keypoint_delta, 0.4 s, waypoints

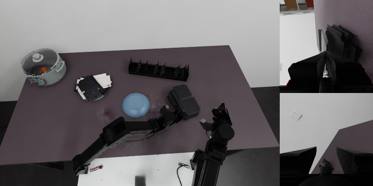R 419 711 336, 44 5 90, 56 76 -32, 44. L 269 903 386, 81 31 50, -32 94 -8, 1. Camera 986, 0 86 51, 100 1 0

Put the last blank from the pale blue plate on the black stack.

R500500500497496501502503498 L499504501500498502497506502
